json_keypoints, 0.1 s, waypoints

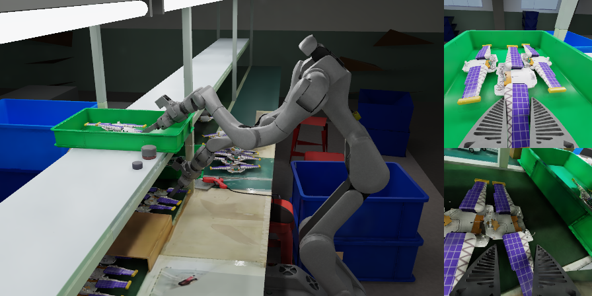R 652 -231 21, 54 -36 -76, -29 -93 23, 75. L 740 -57 390, 83 -13 -55, -14 -99 3, 47. Camera 104 1778 1013, 14 -93 -34, -99 -15 0
{"right": {"points": [587.3, -187.9, 111.9, 666.3, -187.1, 9.9, 638.5, -275.3, 31.9]}, "left": {"points": [641.1, -41.3, 455.5, 735.5, -90.1, 390.5, 744.9, -23.9, 388.7]}}

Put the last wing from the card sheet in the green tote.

{"right": {"points": [586.6, -186.1, 111.8, 665.6, -184.5, 9.5, 638.7, -273.8, 32.4]}, "left": {"points": [640.3, -42.7, 454.4, 737.9, -70.9, 389.5, 741.2, -48.2, 388.6]}}
